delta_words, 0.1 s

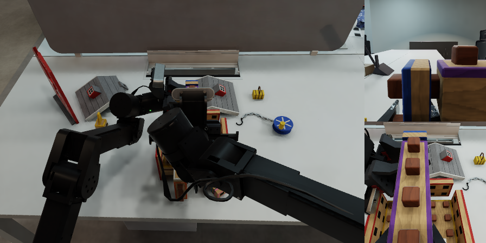R 8 461 379, 0 48 87, 100 1 -1, 31. L 16 492 506, 97 -26 -1, -1 0 -100, 27. Camera 701, -3 77 64, 100 3 0

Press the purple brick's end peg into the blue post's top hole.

R right 1 up 4 away 6 tipaway 1 cw 1 tipleft 1 close 31 L right 3 near 9 tipaway 3 cw 2 tipleft 1 close 27
